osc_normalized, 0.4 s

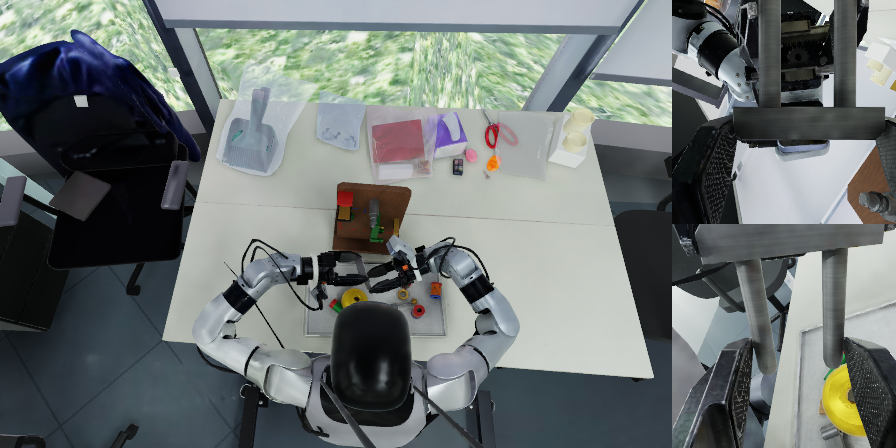R 220 -14 162, -32 91 -25, 83 14 -55, 45. L 238 13 209, 12 -96 -23, 86 22 -45, 64. Camera -33 51 1038, 41 2 -91, 4 -100 -1

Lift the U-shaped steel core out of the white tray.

[0.000, -0.001, -0.001, 0.001, 0.004, -0.004, -0.37, 0.007, 0.002, 0.005, -0.006, -0.003, 0.003, -0.18]
